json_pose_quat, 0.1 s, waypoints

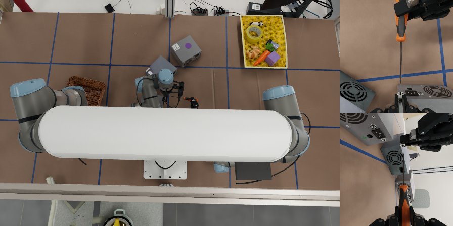R 326 -153 111, 94 15 -30, 31 -5 95, 24. L 353 5 121, 0 0 -100, -99 14 0, 11. Camera -147 -9 1627, 25 -1 -97, 1 -100 1
{"right": {"position": [0.326, -0.153, 0.111], "rotation": [0.360, 0.552, 0.588, 0.469], "gripper": 0.024}, "left": {"position": [0.353, 0.005, 0.121], "rotation": [0.002, -0.655, 0.755, -0.001], "gripper": 0.011}}

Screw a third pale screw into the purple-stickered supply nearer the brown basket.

{"right": {"position": [0.326, -0.153, 0.112], "rotation": [0.367, 0.547, 0.586, 0.471], "gripper": 0.000}, "left": {"position": [0.351, -0.014, 0.122], "rotation": [0.001, -0.656, 0.755, -0.002], "gripper": 0.000}}
